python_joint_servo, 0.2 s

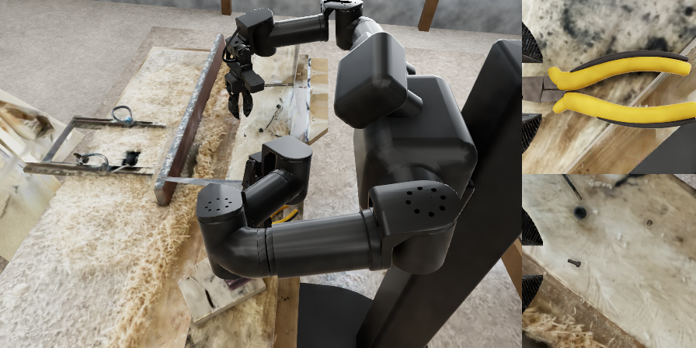R joints -32 -83 35 -94 10 -27 82, 379 -470 78, 0 0 -100, 81 59 0, 27. L joints -85 7 -112 -126 -15 77 -80, 285 -32 21, 13 12 -98, -69 72 0, 47. Camera 202 581 885, 7 -69 -72, -99 -10 0
right.servo_j([-0.552, -1.446, 0.612, -1.649, 0.181, -0.468, 1.425])
right.gripper.move(0.027)
left.servo_j([-1.482, 0.129, -1.960, -2.200, -0.266, 1.338, -1.401])
left.gripper.move(0.047)

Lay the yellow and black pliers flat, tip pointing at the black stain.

right.gripper.move(0.026)
left.servo_j([-1.474, 0.127, -1.965, -2.197, -0.269, 1.339, -1.396])
left.gripper.move(0.008)
